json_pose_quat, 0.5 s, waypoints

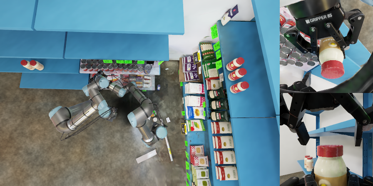R 277 484 275, 19 98 0, 98 -19 -1, 52. L 275 479 336, 27 59 -76, -90 43 0, 87. Camera -18 -3 1656, 21 2 -98, 33 -94 5
{"right": {"position": [0.277, 0.484, 0.275], "rotation": [0.452, -0.548, -0.449, -0.542], "gripper": 0.052}, "left": {"position": [0.275, 0.479, 0.336], "rotation": [0.289, -0.502, 0.793, 0.186], "gripper": 0.087}}

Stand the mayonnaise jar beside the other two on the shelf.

{"right": {"position": [0.278, 0.486, 0.283], "rotation": [0.452, -0.547, -0.449, -0.543], "gripper": 0.011}, "left": {"position": [0.275, 0.479, 0.335], "rotation": [0.290, -0.503, 0.793, 0.185], "gripper": 0.088}}
